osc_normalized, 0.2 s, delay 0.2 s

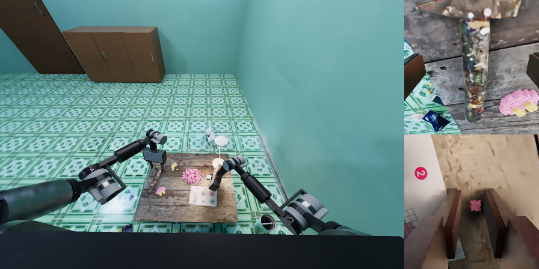R 537 -59 17, 8 25 -97, 95 -31 0, 16. L 625 319 68, -22 5 -97, -21 -98 0, 73. Base. Camera 133 0 940, 69 0 -73, 1 -100 0

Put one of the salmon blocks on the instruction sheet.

[-0.005, 0.002, 0.001, 0.000, 0.000, 0.000, 0.87, 0.000, 0.000, 0.000, 0.000, 0.000, 0.000, -1.00, 0.000, 0.000, 0.000]
